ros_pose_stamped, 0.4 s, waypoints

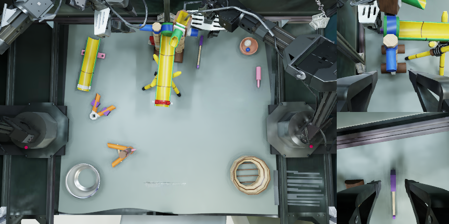R 352 -133 45, 1 0 -100, -15 -99 -1, 37. L 317 100 218, -6 -66 -75, -99 13 -4, 42. Camera 3 -2 854, 7 0 -100, 0 -100 0
right_pose: {position: {x: 0.3515, y: -0.1334, z: 0.0447}, orientation: {x: -0.997, y: 0.076, z: -0.005, w: 0.002}}
right_gripper: {position: 0.0366}
left_pose: {position: {x: 0.3174, y: 0.1004, z: 0.2180}, orientation: {x: 0.613, y: -0.707, z: 0.246, w: 0.253}}
left_gripper: {position: 0.0420}

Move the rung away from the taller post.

right_pose: {position: {x: 0.3500, y: -0.1343, z: 0.0090}, orientation: {x: -0.998, y: 0.069, z: -0.003, w: -0.001}}
right_gripper: {position: 0.0375}
left_pose: {position: {x: 0.3172, y: 0.1004, z: 0.2180}, orientation: {x: 0.613, y: -0.707, z: 0.246, w: 0.253}}
left_gripper: {position: 0.0418}
